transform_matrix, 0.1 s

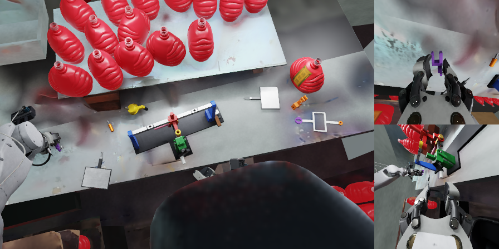R 304 -43 85, 81 53 -25, 6 -50 -87, 35. L 542 411 49, 27 0 -96, 21 -98 6, 25. Camera 163 35 1042, 31 -8 -95, -26 -97 0
right matrix: 0.581 0.060 0.811 0.304 -0.688 -0.497 0.529 -0.043 0.435 -0.866 -0.248 0.085; gripper: 0.035
left matrix: 0.940 0.207 0.271 0.542 0.214 -0.977 0.003 0.411 0.265 0.055 -0.963 0.049; gripper: 0.025

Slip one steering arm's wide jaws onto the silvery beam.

right matrix: 0.583 0.062 0.810 0.285 -0.686 -0.498 0.531 -0.055 0.436 -0.865 -0.248 0.091; gripper: 0.036
left matrix: 0.938 0.216 0.271 0.529 0.250 -0.963 -0.099 0.383 0.239 0.161 -0.958 0.066; gripper: 0.000
